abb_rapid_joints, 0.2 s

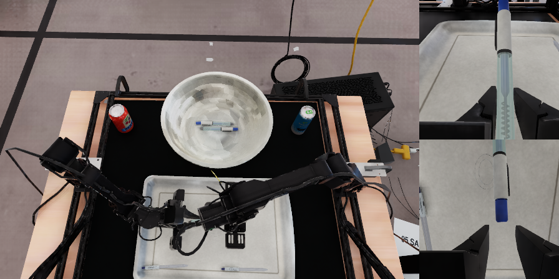R joints 21 126 121 -82 1 20, -149 -51 136, 1 6 -100, 100 0 1, 22. L joints -31 107 34 50 -29 -11, -148 47 75, 0 -94 -34, -100 0 0, 13. Camera -307 12 1024, 43 1 -90, 2 -100 0
T_ROB_R: MoveAbsJ [20.6,125.5,120.6,-81.9,1.4,20.4], vmax, fine, tool0;
T_ROB_R: g_MoveTo 22.4;
T_ROB_L: MoveAbsJ [-30.8,106.5,34.3,49.7,-28.8,-11.4], vmax, fine, tool0;
T_ROB_L: g_MoveTo 13.4;

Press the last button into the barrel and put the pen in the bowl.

T_ROB_R: MoveAbsJ [20.9,123.1,118.8,-82.5,1.5,20.8], vmax, fine, tool0;
T_ROB_R: g_MoveTo 22.7;
T_ROB_L: MoveAbsJ [-31.0,106.9,34.1,50.0,-29.0,-11.6], vmax, fine, tool0;
T_ROB_L: g_MoveTo 0.0;
